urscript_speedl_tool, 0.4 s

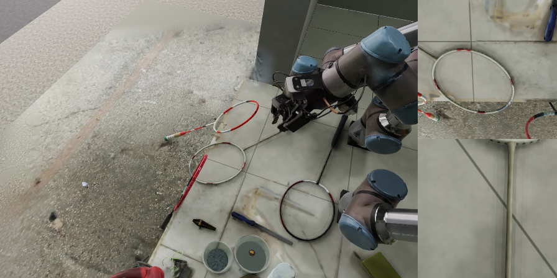R 302 903 788, -13 99 -8, -52 0 86, 44. L 208 565 522, -44 88 21, -39 2 -92, 88. Camera 1007, 0 79 62, 100 0 0

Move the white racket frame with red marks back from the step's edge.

speedl(in_tool([-0.001, -0.002, 0.001, -0.01, -0.02, 0.00]), a=5) # right
rq_move(127) # right
speedl(in_tool([0.000, 0.000, 0.000, 0.00, 0.00, 0.00]), a=5) # left
rq_move(0) # left
